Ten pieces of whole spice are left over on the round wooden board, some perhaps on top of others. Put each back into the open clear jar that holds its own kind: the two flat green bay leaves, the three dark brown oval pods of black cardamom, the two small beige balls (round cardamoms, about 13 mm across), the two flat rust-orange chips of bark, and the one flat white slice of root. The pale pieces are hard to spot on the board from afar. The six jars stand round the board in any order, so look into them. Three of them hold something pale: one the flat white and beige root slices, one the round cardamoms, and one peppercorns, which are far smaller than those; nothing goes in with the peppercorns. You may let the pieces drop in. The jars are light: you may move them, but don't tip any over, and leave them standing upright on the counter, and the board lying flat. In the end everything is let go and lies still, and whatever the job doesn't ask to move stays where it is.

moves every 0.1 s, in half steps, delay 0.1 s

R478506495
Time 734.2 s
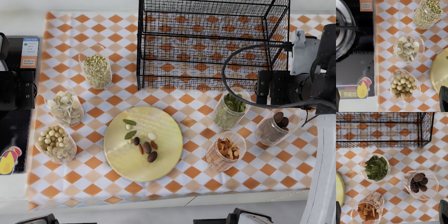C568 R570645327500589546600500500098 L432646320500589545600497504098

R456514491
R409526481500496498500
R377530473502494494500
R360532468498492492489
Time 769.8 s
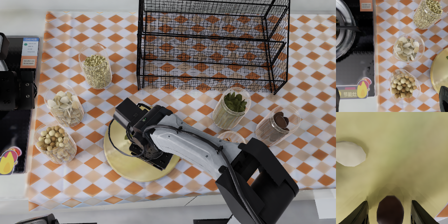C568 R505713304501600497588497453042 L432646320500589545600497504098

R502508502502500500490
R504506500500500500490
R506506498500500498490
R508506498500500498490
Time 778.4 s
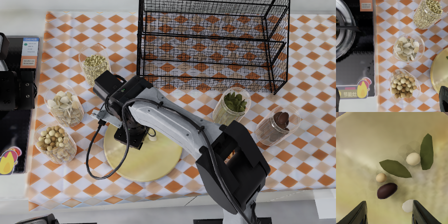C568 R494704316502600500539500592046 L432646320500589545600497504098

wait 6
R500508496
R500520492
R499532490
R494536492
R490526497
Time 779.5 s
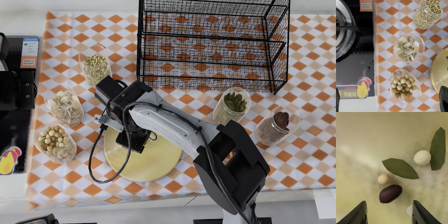C568 R495708314503600499538500592046 L432646320500589545600497504098

R490520503
R492514506
R494514506
R498516504
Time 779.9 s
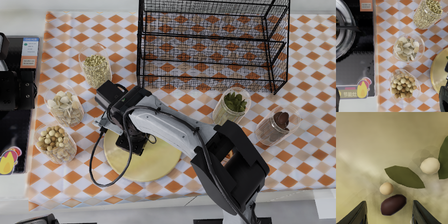C568 R494711314502600500538499593046 L432646320500589545600497504098

R500518504
R500518502498502498495
R502518502498504498495
R502516502498504498490
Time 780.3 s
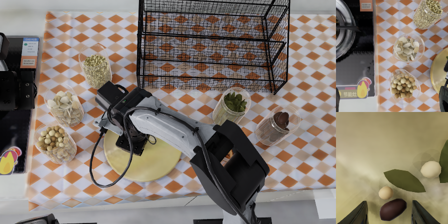C568 R494712314501600501538499593042 L432646320500589545600497504098

R502516502498504498490
R502514500498502498490
R502512500498502498490
R502512500496504496490
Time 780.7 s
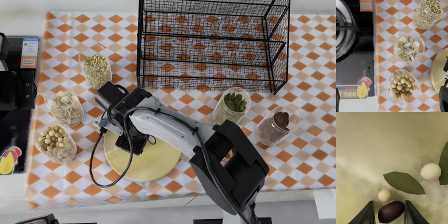C568 R494712314501600501538499593027 L432646320500589545600497504098

R502510500496504496490
R502508500496502496490
R502506500498502498495
R502506500498502498495
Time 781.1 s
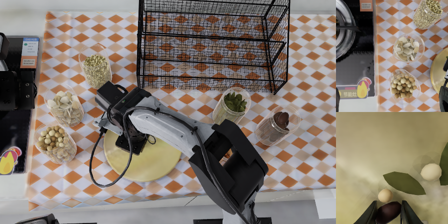C568 R494712314501600500538499593024 L432646320500589545600497504098

R502506500498502498495
R502506500498502498505
R502506500
R502506500
R502506500
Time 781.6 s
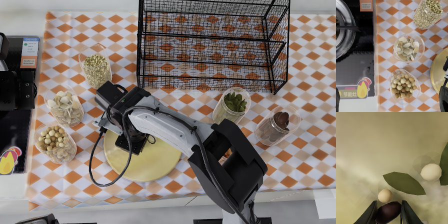C568 R494712314502600500538499592024 L432646320500589545600497504098

R502506500
R502506498
R502506498
R502506498
R502506500
R502506500
R502506498
R502486498
R504466498
R524424501
R540382504
R576352510
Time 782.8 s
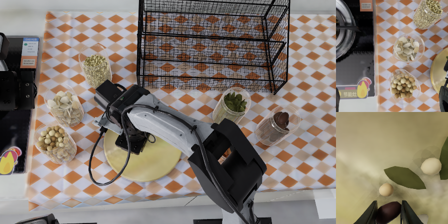C568 R496709314505600497539501592024 L432646320500589545600497504098

R607334512508498504500
R640344508508496502500
R654366503506492500500
R664396501504488496500
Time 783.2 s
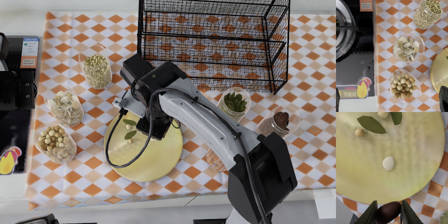C568 R513688319501600500544499590024 L432646320500589545600497504098

R670416504506486496500
R674432504506484496500
R674444502508482496500
R672462498506480494500
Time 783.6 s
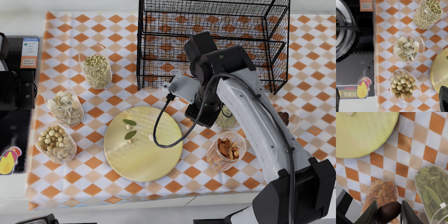C568 R541679323501600501547498588024 L432646320500589545600497504098

R670474498504478494500
R666486498504476496500
R664492501504476496500
R646500506504476496500
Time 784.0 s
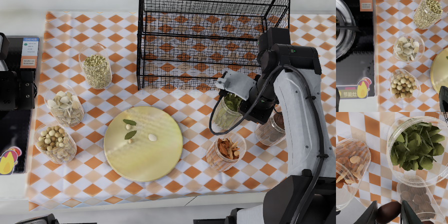C568 R570678324502600501548498588024 L432646320500589545600497504098

R629506515506476498500
R593500519508476498500
R565492518510478497500
R531482514512482497500
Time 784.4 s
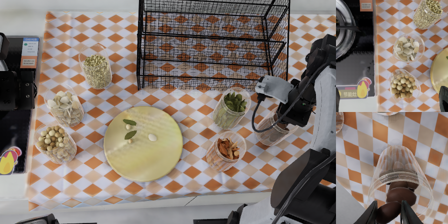C568 R589683325501600499545500589024 L432646320500589545600497504098

R510478509510486497500
R502476506510490499500
R500476504508492498500
R500476504508494498500
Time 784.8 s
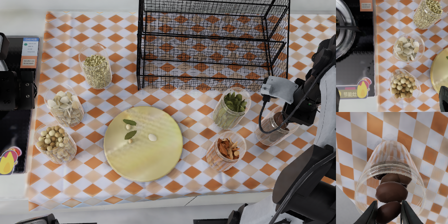C568 R590683326502600500541499591024 L432646320500589545600497504098

R500476504508494498500
R498478502508496498500
R498484498506498500500
R498486498
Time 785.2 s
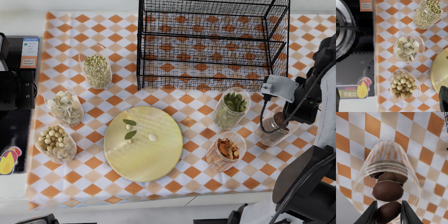C568 R590682327502600502538497592024 L432646320500589545600497504098

R498488496
R500492498
R500498496
hold
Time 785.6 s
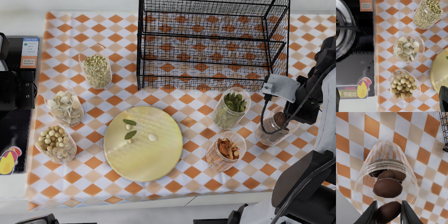C568 R590680327502600504538495592024 L432646320500589545600497504098

hold
hold
hold
R498500498498500500514 L522506499
R498500500498500500513 L544512499
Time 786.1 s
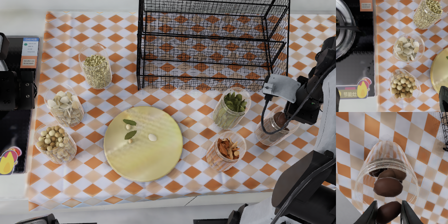C568 R590680327502600504538496592028 L433646320501590545600497504098

R500498500498500500509 L590526499500492496500
R500496502 L620532497502480492500
R496486502502504498500 L638538498497464488487
R492480502504508500500 L638540502491448485487
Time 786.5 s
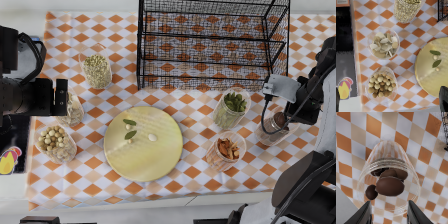C568 R590679326502600504538496592036 L454652318506591541600494499093

R482462501510524501500 L632550508481432485471
R474444503516540503500 L632564510471426484478
R464430502524558507507 L628574509465420488468
R456428503527570512507 L622580501463420490479
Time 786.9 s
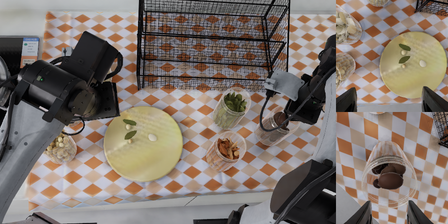C568 R588672326503599510552490585039 L480662319504596527597489524055

R454430503531582520518 L608598496462424494482
R452434505533588524515 L599614490460428494493
R453434509534592530525 L579628490464438496500
R451434513534592532517 L568636494470446494500
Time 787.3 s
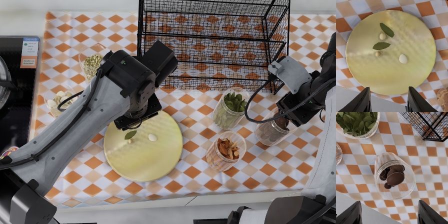C568 R581661325502597525581483557065 L498680319499600508584496554037

R453434515534588536524 L544630495480462497500
R453432519532584536516 L527620492488474499500
R459438520528570534517 L516590495496484498500
R463442520524558529509 L512564499500490498500
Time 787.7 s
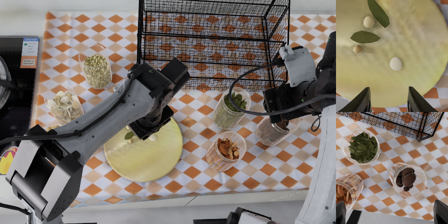C568 R574651324501592539598491520092 L503699318500600500575500566037

R473458518517542521506 L508538500500494500500
R479468517513530515500 L502524498
R489480515510518509500 L496518494496496504500
R497488514508512504500 L493516490494496506500
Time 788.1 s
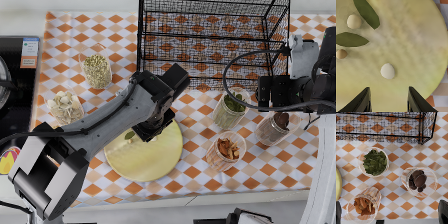C568 R570646325499590543600499503097 L505701320503600503574496567037

R501490514506508502500 L491518487492498506500
R501490516506506500500 L489518485492498508500
R501490518506504500500 L491516485492498508500
R501492518506504498500 L491510487494498506500
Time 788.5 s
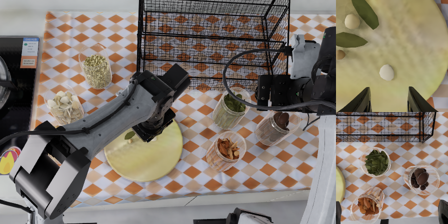C568 R570646324499590543600500501097 L505703319502600501573498568037

R501494518506502498500 L493504490
R503498516 L494500494
R505498514 L496498496
R505500510
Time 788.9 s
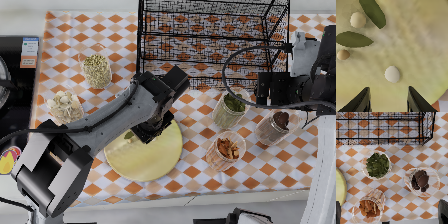C568 R570645326500589546600501500097 L504704318500600499573500568037

R504502506
R504502502
R502502500
L502498502
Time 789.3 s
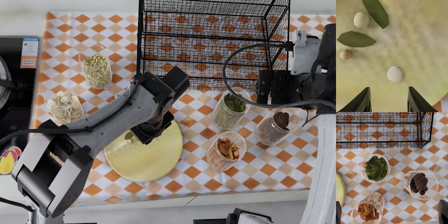C568 R570645327500589546600500499097 L503704318500600499573501568037

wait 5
L506510504
L510522505
L512536505
L510548503
L506546502
L504536504
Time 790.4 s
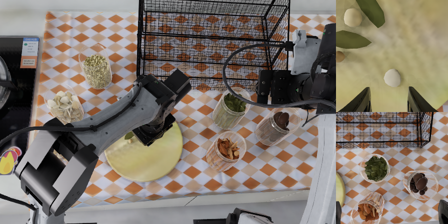C568 R570645327500589546600500499097 L504709317499600498573502568037

L506526506
L504522506
L502524504
L500526504
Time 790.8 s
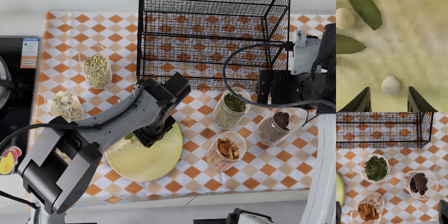C568 R570645327500589546600500499097 L505711318500600499573500568037

L500528502
L500528502
L500522504502500500495
L500516504502500500495
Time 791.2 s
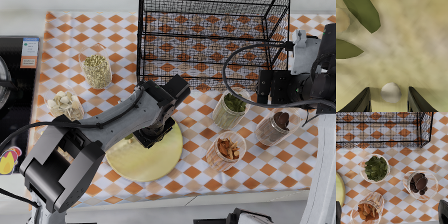C568 R570645327500589546600500500097 L505713318500600500573500568035

L498516502500500500490
L496516500500500500490
L496512500500500500490
L496510500500500500490
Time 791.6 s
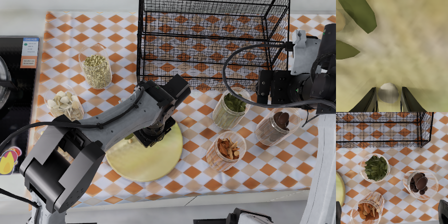C568 R570645326500589546600500500097 L505713318501600500573499568022

L494492500500500500490
L492474502500500500491
L476434507500500500495
L459394510500500500495
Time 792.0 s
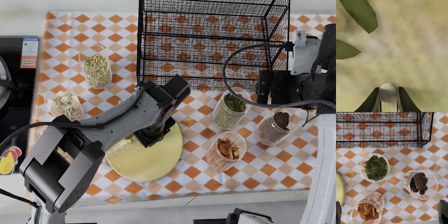C568 R570645326500589546600500500097 L505712318499600499573501568019

L431360522504502498495
L406346529508502498505
L378360527506504500500
L364380524504506502500
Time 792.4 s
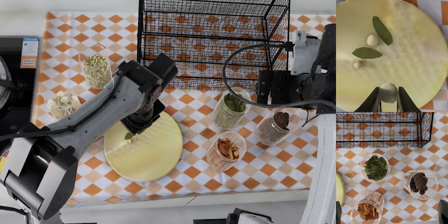C568 R570645326500589546600500500097 L494692324502600503571496570019

L352404524502508504500
L350416525504510504500
L348432527504512504500
L346444531504514502500
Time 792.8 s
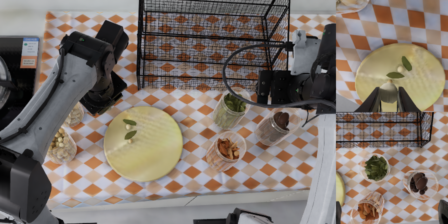C568 R570645326500589546600500500097 L470681330502600503569497572019

L360468530504516502500
L376490529504516502500
L415506521504518502500
L443514519502516500500
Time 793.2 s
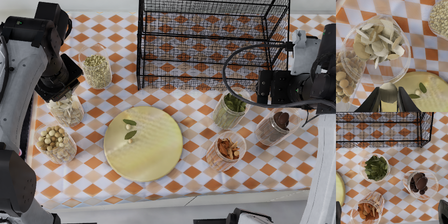C568 R570645326500589546600500500097 L448679334501600503569497572019

L471510516504514500500
L485508513504510500500
L493504510504508500500
L496502508
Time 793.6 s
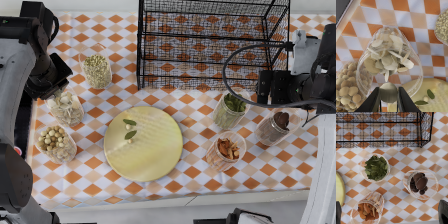C568 R570645326500589546600500500097 L445680335501600504573497569019

L496502508
L496502508
L496500506
L496500504
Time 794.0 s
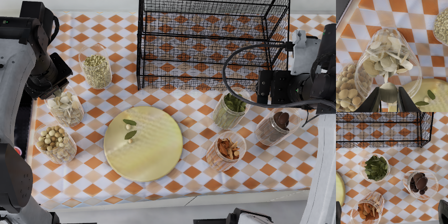C568 R570645326500589546600500500097 L445680336501600505574496567019

hold
hold
hold
hold
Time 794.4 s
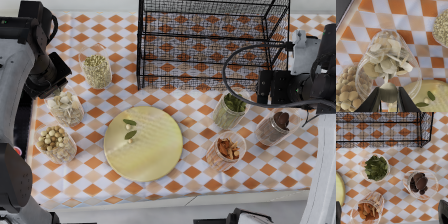C568 R570645326500589546600500500097 L445680336501600505574496567019

L500500500498498500514
L500500500498498500514
L500498500498498500510
L500494500
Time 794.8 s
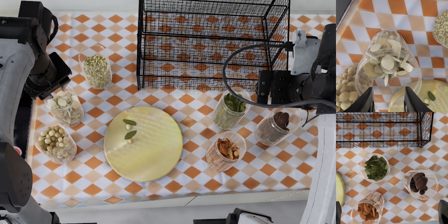C568 R570645326500589546600500500097 L445681336501600505574496567032

L519484491
L535476484500500500500
L574472466502508500500
L609468452502514500500
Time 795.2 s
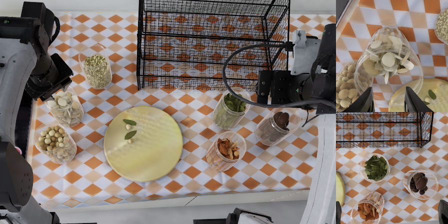C568 R570645326500589546600500500097 L448681335501600503575498566032

L630482437502522500500
L632500427500524502500
L622530429496524502500
L618548441498524502500
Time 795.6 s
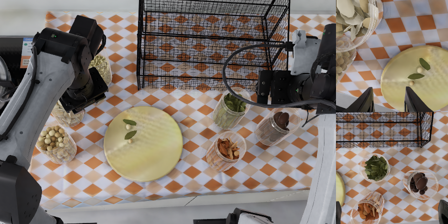C568 R570645326500589546600500500097 L471681324501600500586499552032

L603566456502520500500
L596578465504518498500
L573582480506512496500
L556582493506506496500
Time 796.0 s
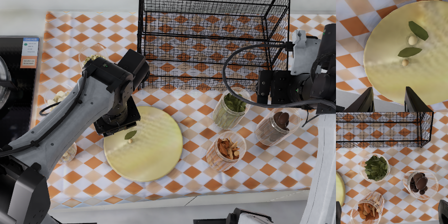C568 R570645326500589546600500500097 L485694314499600497592502539032

L536566504506500496500
L526550509506498496500
L517526511506496496500
L514512509506498496500
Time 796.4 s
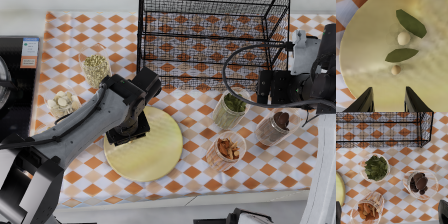C568 R570645326500589546600500500097 L489703314500600498593501538032

L510504505
L506504498
L504502496
L502502494
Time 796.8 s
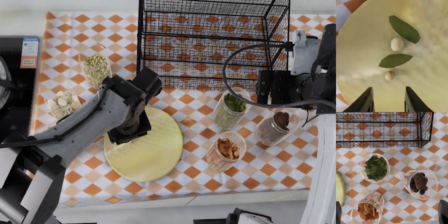C568 R570645326500589546600500500097 L490704315501600499592500538032

L504500496
hold
hold
hold
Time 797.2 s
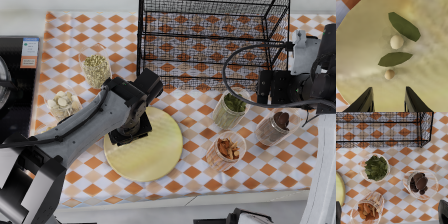C568 R570645326500589546600500500097 L490704315501600499592500538032

hold
hold
L500510500
L500522500
L498534500
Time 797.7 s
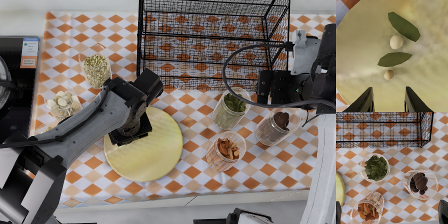C568 R570645326500589546600500500097 L490705315501600499592500539032

L500542500
L502536504
L502532506
L504522506
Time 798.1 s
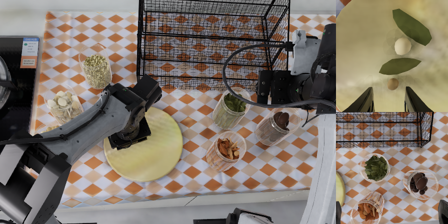C568 R570645326500589546600500500097 L490710314500600499592500539032

L502518504
L502518504
L500520502
L500520500498500502495
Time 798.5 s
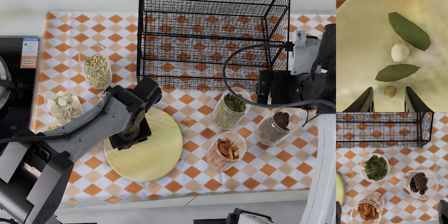C568 R570645326500589546600500500097 L490712315501600500592499539032

L498518500498500502495
L498512500498500502490
L498510500498500502490
L500508500498500500490
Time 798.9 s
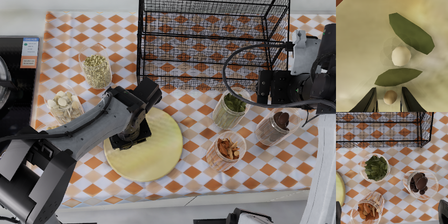C568 R570645326500589546600500500097 L490713315501600500592499539020

L500508500498500500490
L500506500498500500492
L500504500498500500493
L498484500498500500495
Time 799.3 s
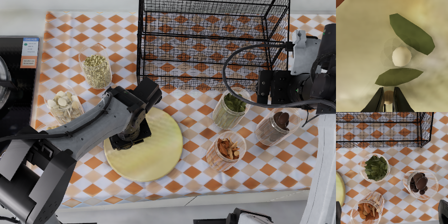C568 R570645326500589546600500500097 L490713315501600500592499539011

L496464500498500500495
L480420497500500500495
L466378496502500500505
L436342494
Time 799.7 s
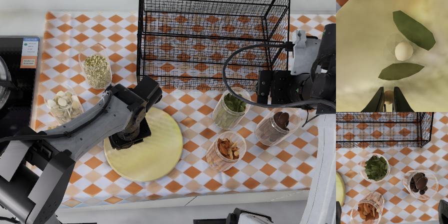C568 R570645326500589546600500500097 L489707314500600499592501539011

L408326489506502498500
L377340475504504502500
L362360462500506506500
L344392457498508508500
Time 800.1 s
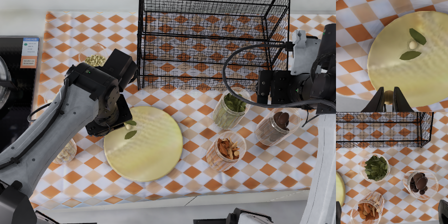C568 R570645326500589546600500500097 L474682316503600506590495543011

L334416456496510506500
L348468459496514506500
L372506463498518504500
L422532471498520502500
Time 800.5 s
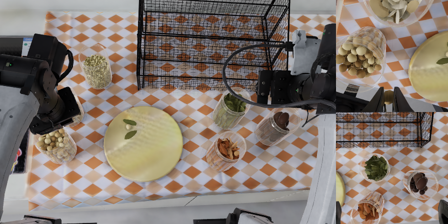C568 R570645326500589546600500500097 L448675312501600504589497546011

L453538483500520502500
L480516501506516500500
L491500510510512501500
L493490510510508501500
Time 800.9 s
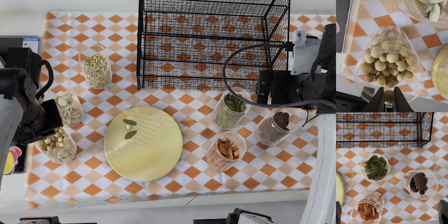C568 R570645326500589546600500500097 L443681309501600501591499541011

L496488504510506501500
L496488502508504500500
L496488500506502500500
L496490500
